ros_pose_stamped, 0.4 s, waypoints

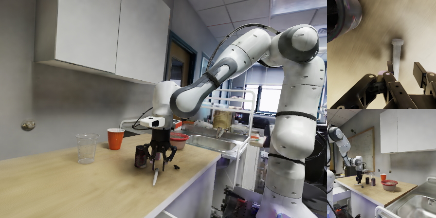R 424 211 187, -3 1 -100, -87 -50 2, 37. Camera 85 741 464, 54 -84 -6, -83 -54 9
pose: {position: {x: 0.4239, y: 0.2114, z: 0.1871}, orientation: {x: 0.865, y: -0.502, z: -0.013, w: 0.004}}
gripper: {position: 0.0373}

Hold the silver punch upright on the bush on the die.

pose: {position: {x: 0.4299, y: 0.2132, z: 0.1645}, orientation: {x: 0.866, y: -0.500, z: -0.003, w: 0.003}}
gripper: {position: 0.0378}
